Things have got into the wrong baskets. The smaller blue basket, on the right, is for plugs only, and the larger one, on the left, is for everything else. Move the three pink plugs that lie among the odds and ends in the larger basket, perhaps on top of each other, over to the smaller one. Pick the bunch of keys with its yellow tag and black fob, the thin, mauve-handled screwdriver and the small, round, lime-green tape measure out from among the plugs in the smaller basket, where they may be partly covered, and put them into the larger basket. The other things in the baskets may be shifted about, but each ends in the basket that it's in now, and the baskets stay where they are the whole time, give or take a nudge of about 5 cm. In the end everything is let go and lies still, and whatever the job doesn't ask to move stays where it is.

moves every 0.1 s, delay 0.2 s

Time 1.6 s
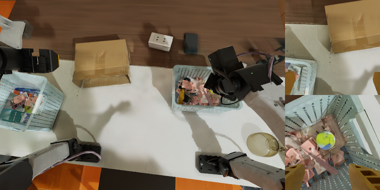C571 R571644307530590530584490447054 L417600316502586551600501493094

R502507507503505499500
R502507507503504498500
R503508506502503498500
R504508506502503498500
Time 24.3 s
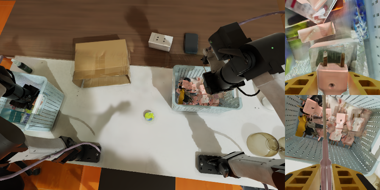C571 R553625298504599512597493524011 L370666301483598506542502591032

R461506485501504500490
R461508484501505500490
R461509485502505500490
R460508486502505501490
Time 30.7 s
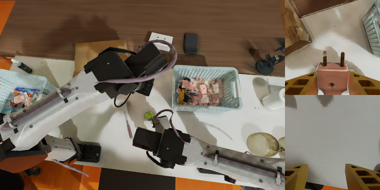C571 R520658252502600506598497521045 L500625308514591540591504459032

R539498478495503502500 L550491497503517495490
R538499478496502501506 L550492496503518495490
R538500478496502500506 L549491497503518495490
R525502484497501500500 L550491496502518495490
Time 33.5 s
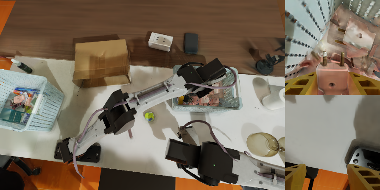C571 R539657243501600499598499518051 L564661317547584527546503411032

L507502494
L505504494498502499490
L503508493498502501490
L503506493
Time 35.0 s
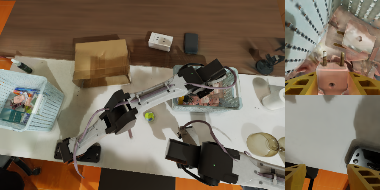C571 R539657243501600499598499518051 L566662317548584527545503411032

L500504496
L500504497
L499504499
L499503500
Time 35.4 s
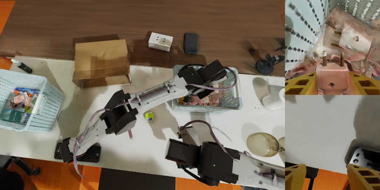C571 R539657243501600499598499518051 L566663316548584526544502410032

L499503500
L499503500
L499502500
L499503500499500500516
L499502500499500500516
L499502500499500501514
L499497502
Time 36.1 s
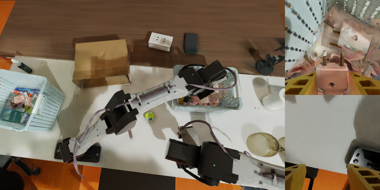C571 R539657243501600499598499518051 L566664315548584524544501410046

L499496503
L499496503
L491484498
L483472493500499501500
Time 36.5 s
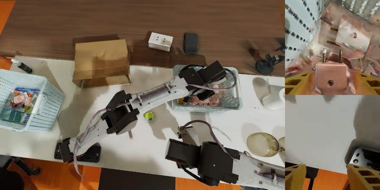C571 R539657243501600499598499518051 L566665315547585524543501410046

L481469492
L484458494
L489445496503499496500
L489433496504498494500
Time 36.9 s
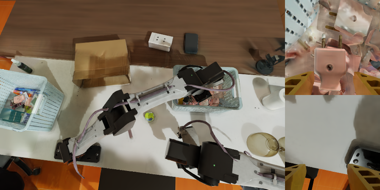C571 R539657243501600499598499518051 L561665312542588521543501410047

L492423498505498491500
L496429501506498490500
L493426501506494490500
L489423500506491492500
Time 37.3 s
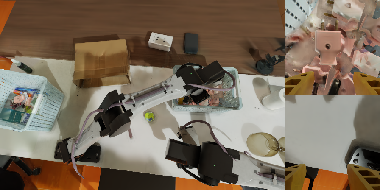C571 R539657243501600499598499518051 L557658309539590519543501410047

L493429501506491491500
L495419503507490488500
L496427505507491488500
L498432507508492488500
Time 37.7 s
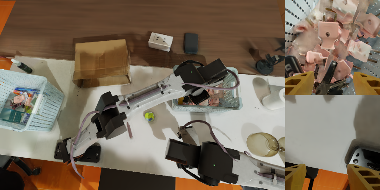C571 R539657243501600499598499518051 L553652306535592519547501412047

L490433504507488491500
L480431498505483494500
L475428496504479494500
L473426496505477493500
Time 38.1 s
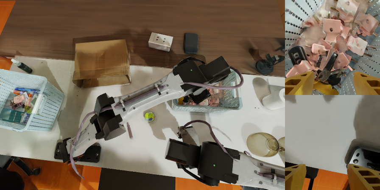C571 R539657243501600499598499518051 L549646305530593521554502416047

L470431495505476492500
L468435495505475492500
L462444491504475493500
L460455489503475494500
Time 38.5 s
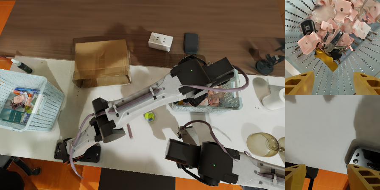C571 R539657243501600499598499518051 L540636300520595524568504427047

L458466488502475495500
L460471488502475495500
L461476488502475494500
L462480488502475494500
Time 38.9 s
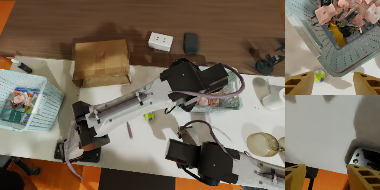C571 R539657243501600499598499518051 L527634293509597524582506443047

L463484488502475493500
L465487489502475493500
L466490489501476493500
L467493489501476493500
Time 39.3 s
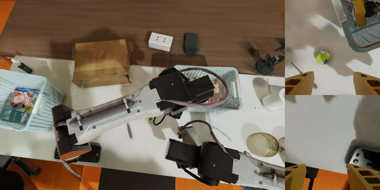C571 R539657243501600499598499518051 L515637287499598521592509461047

L478489493502482492500
L478491491501482492500
L475494489501482492500
L479491491501485492500
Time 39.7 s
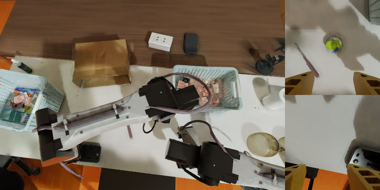C571 R539657243501600499598499518051 L505641283493598518597511478047

R497485501501501501500 L483490492501485491496
R494471503501501502500 L483493493501485491500
R487458505502501505500 L479496491501484492500
R486455512503499506500 L475498489500482492500
